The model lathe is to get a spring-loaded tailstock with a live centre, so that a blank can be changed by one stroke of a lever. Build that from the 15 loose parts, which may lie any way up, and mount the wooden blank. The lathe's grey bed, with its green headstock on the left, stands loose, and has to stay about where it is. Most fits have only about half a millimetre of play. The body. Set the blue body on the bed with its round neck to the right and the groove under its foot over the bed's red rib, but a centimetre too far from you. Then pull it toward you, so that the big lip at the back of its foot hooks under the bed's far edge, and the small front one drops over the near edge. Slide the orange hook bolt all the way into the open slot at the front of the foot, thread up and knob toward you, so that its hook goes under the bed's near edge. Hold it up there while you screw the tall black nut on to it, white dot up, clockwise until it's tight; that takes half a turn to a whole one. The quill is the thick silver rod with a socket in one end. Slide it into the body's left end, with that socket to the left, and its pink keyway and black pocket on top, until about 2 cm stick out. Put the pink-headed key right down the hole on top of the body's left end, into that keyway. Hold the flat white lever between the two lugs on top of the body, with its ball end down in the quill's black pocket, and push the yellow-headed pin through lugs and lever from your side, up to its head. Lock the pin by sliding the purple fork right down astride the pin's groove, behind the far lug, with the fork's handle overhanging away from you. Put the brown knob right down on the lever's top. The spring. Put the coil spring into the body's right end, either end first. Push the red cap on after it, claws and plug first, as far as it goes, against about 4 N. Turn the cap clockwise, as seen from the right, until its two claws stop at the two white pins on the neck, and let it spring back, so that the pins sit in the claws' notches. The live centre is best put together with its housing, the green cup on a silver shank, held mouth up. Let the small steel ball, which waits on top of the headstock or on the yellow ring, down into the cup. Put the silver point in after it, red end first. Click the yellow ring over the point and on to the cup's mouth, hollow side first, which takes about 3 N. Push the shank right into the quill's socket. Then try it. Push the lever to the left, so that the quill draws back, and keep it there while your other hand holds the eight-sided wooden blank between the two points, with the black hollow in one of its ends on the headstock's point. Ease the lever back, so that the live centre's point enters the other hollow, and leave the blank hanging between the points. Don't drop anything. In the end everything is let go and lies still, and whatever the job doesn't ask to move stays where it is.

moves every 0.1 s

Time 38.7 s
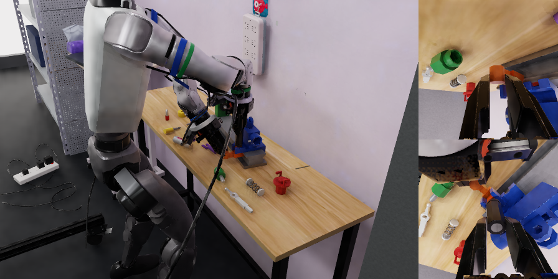C529 R521625479501600499553500585020e506566438 L513640476556580477539500592017e475571518

R500500500502557501490
R500500500502557501490
R500500500502557500490
R500500499502557500490
R500500499502557500490
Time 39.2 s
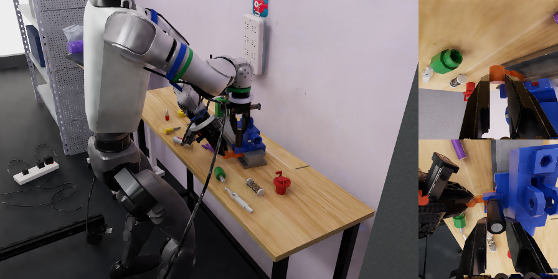C529 R521625480500600500599500517020e502570444 L513640476556580477539500592017e475571518

R501500499502558501490
R501500499501551501490
R501500499501543500490
R501500499501525500490
R502499499501511499490
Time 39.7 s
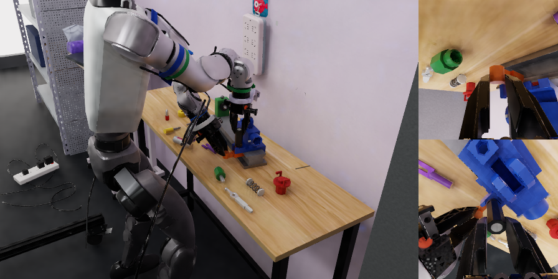C529 R521625480499600500590500457020e498572453 L513640476556580477539500592017e475571518

hold
hold
hold
R500500501500500499514
R500500501500500500510
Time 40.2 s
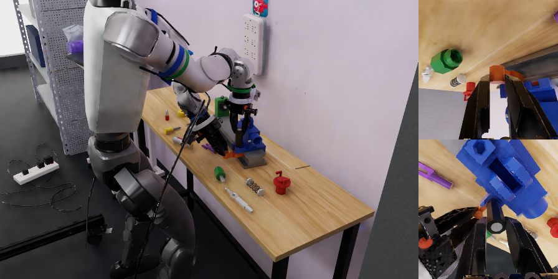C529 R522625479500600501590501456020e497572453 L513640476556580477539500592017e475571518

R500500500500500500508
hold
hold
hold
R500500499500494500500
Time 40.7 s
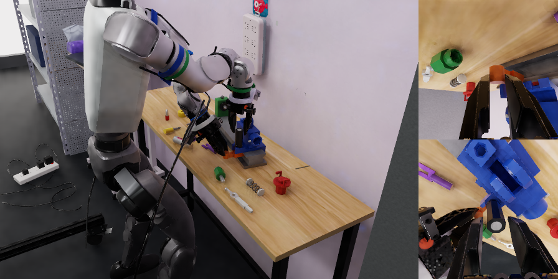C529 R522625480500600501590500456029e498572452 L513640476556580477539500592017e475571518

R500500499500488500500
R500499500500476500500
R497499502500468501500
R497498502500463500500
R496498504501461500500
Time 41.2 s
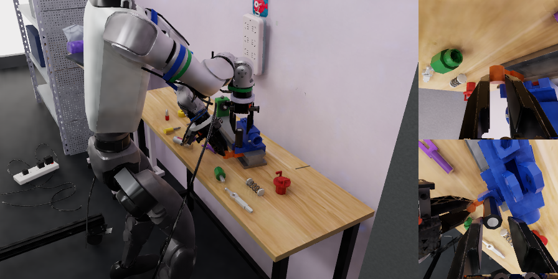C529 R523624479501600501600499493029e501572446 L513639476556580476539500592017e475571518

R496498504501461501504
R496499503501461502505
R497499503501462502500
R498499504501462501500
R498499504502462501500
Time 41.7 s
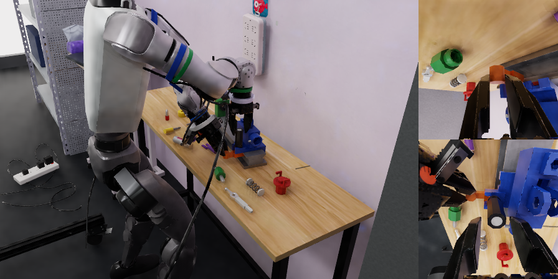C529 R522624478499600500588501547033e504570440 L513639476556580476539500592017e475571518

R499498504502462501500e509485492
R500497505502462501500e509484494
R498498505502463502500
R498499504501463503500
R499498502501464503500
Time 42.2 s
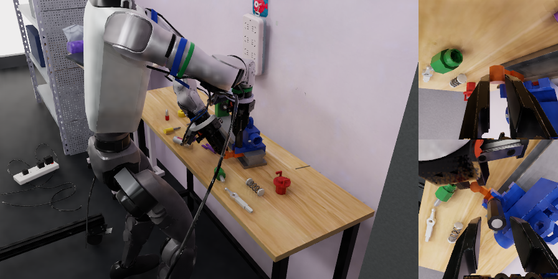C529 R521624479497600500548501587034e507565438 L513639476556580476539500592017e475571518

R500497502501463502500
R500498501501464502500
R502498501501464502500
R502498501501464502500
R501498502500464502500
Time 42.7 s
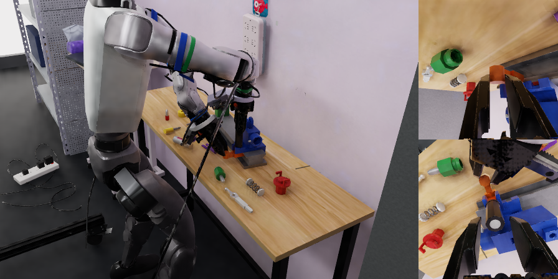C529 R521624479495600499495501600034e507561442 L513639476556580476539500592017e475571518

R501497500500464502500
R501498500500466502500
R502498497499469501500
R502499497499473501500
R503499496499477501500
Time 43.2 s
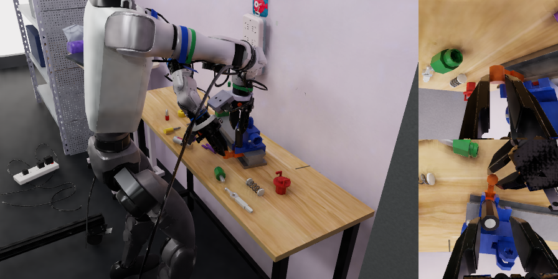C529 R521624480495600497447500585034e505558451 L513639476556580476539500592017e475571518

R503499495498481501500
R504499495498484500500
R505500496498482499500
R505500497499479499500
R506499498499478499500
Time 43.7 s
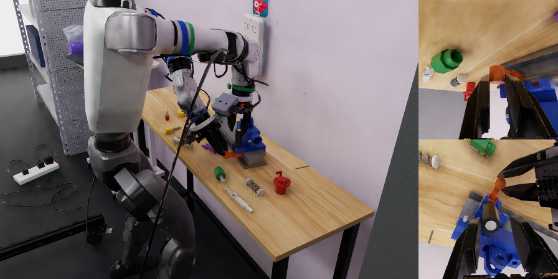C529 R520625479494600494424499565034e502556458 L513639476556580476539500592017e475571518

R505499498499477499500
R506499499499482498500
R505499499500486498500
R506498500500494498491
R505497501501498499491
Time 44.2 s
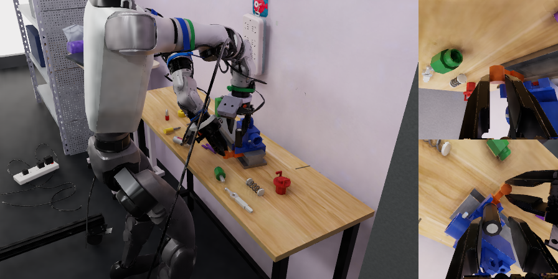C529 R521625478496600491411500545028e502555459 L513640476556580476539500592017e475571518

R506496502501501499494
R504497503
R504497503
R503497503
R503497502501500499474
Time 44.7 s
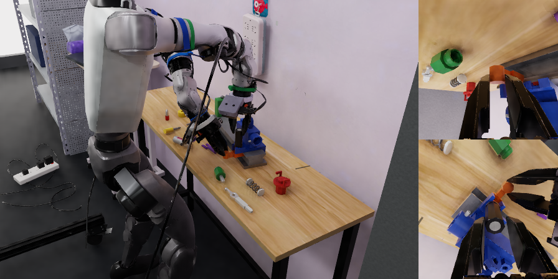C529 R521625479496600492411501546023e502555459 L513640476556580476539500592017e475571518

R502498502500500499475
R501499501501500500479
R501499501501501500479
R500499501501500500479
hold
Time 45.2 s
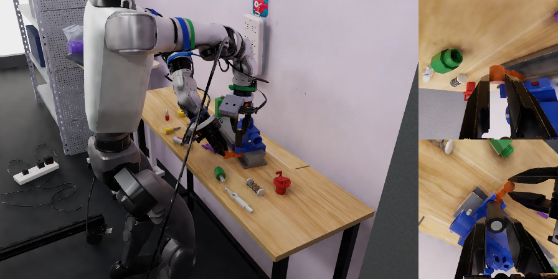C529 R522625479497600492411501546021e502555459 L513640476556580476539500592017e475571518

hold
hold
hold
R500500501500512500490
R500501500500524500490
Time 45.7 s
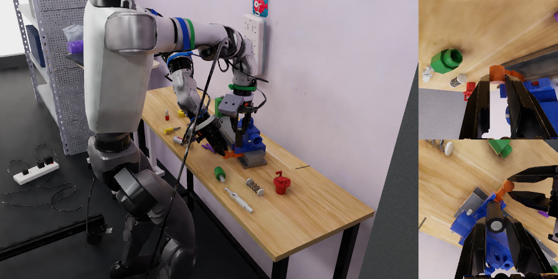C529 R522624479496600491415501552021e501555459 L513640476556580476539500592017e475571518

R501501500501521500490
R499501501501511501490
hold
hold
hold
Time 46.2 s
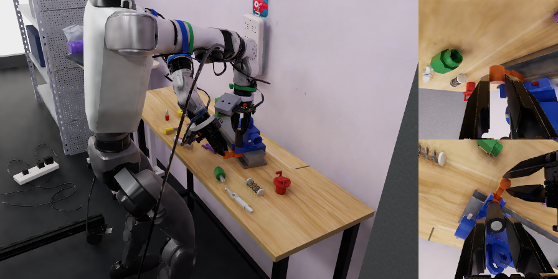C529 R522624479495600492423501564021e500557461 L513640476556580477539500592017e475571518

Re502499497
Re503499497
Re503499497
Re504498496
Re504498496
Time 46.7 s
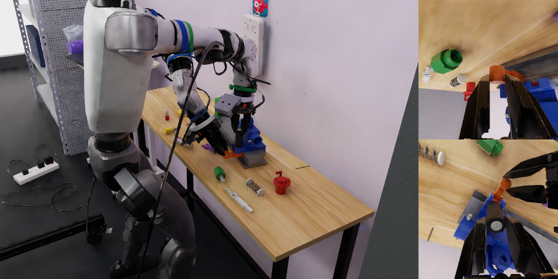C529 R522625479495600492423501563021e499557461 L513640476556580477539500592017e475571518

Re504497496
Re504497496
Re504498496
Re505498495
Re505498495
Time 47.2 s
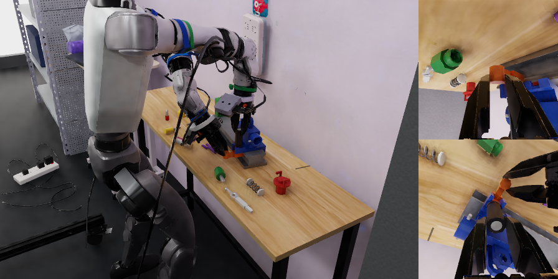C529 R522625479495600492423501563021e499557461 L513640476556580477539500592017e475571518

Re505498495
Re505498495
Re505498495
Re505498495
Re505498495
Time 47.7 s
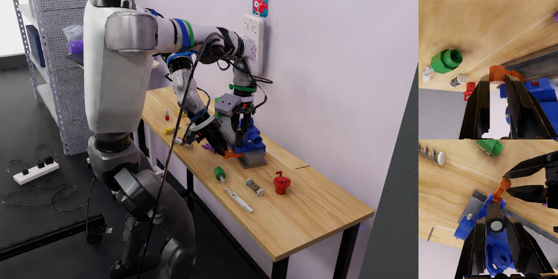C529 R522625479495600492423501563021e499557461 L513640476556580477539500592017e475571518

Re505499495
hold
hold
R500500500500500500514
R500500500500500499507
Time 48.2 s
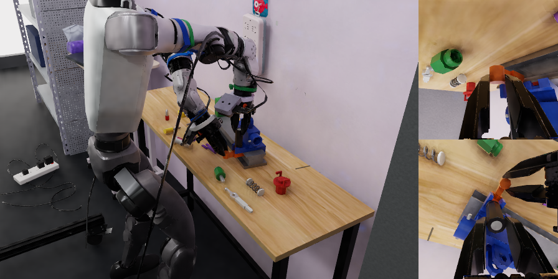C529 R522625479495600492423501563022e499557462 L513640476556580477539500592017e475571518

R500500500500500500505
R501500496
R502500497
R502500497
R502500497e503498498
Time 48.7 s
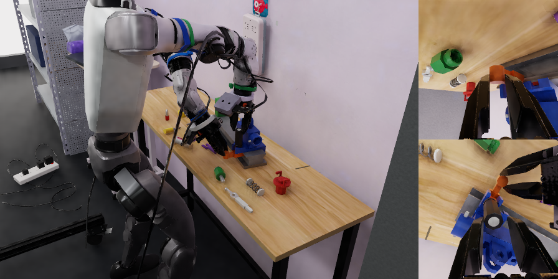C529 R522624480495600494423500563028e499557461 L513640476556580477539500592017e475571518

R500500498e503497498
R499499499e503497498
R500497501
R501496501
R501494501
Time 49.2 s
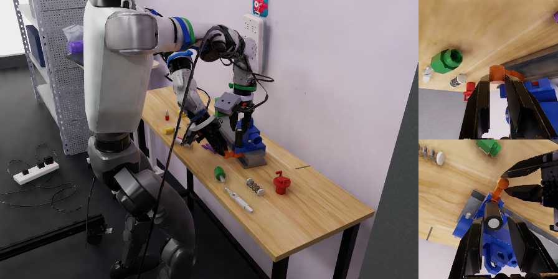C529 R521624479495600492422501563028e500555461 L513640476556580477539500592017e475571518

R501493501
R500488502
R500484503501498500500
R499487503501496500500
R497493502500493501500
